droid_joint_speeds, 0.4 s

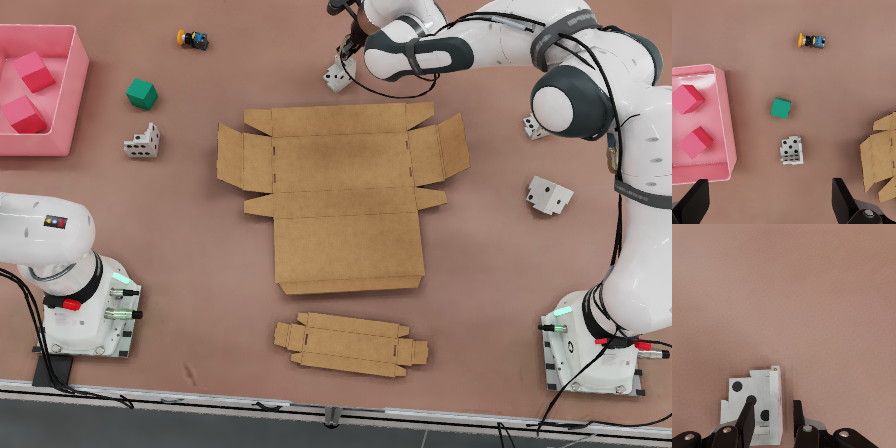R joints 30 50 13 -81 -11 153 -1, 622 16 90, 27 29 -92, 73 -68 0, 33. L joints -2 -7 -2 -94 2 86 -2, 506 512 505, 0 2 -100, -3 -100 -2, 89. Camera -302 3 1166, 39 1 -92, 7 -100 2

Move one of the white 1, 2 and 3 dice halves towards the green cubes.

[0.02, 0.14, 0.00, 0.14, -0.02, 0.00, 0.00, 0.64, 0.00, 0.00, 0.00, 0.00, 0.00, 0.00, 0.00, 0.00]
